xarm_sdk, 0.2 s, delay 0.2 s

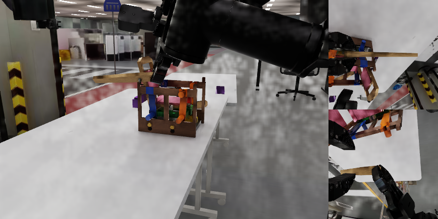R 417 31 261, 29 68 -67, 14 66 73, 51. L 405 133 206, 47 -61 -64, 9 -69 72, 11. Camera 174 842 318, 27 -92 -27, -96 -28 0
right.set_servo_cartesian([417.5, 31.2, 260.6, 132.4, 5.7, 161.9])
right.set_gripper_position(452)
left.set_servo_cartesian([404.9, 133.5, 205.9, 131.6, -15.2, 24.2])
left.set_gripper_position(98)

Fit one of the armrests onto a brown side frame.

right.set_servo_cartesian([417.0, 49.9, 268.5, 138.0, 6.9, 167.0])
right.set_gripper_position(457)
left.set_servo_cartesian([380.7, 105.7, 227.3, 124.5, -11.9, 26.8])
left.set_gripper_position(0)
